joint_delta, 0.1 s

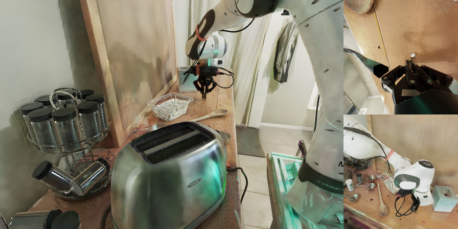R joints -28 34 -27 -100 18 131 33, 415 -524 17, 1 -1 -100, 100 -9 1, 8. Camera 262 518 405, 28 -86 -43, -95 -31 -2

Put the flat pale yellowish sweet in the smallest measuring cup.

R531421481458457462502492
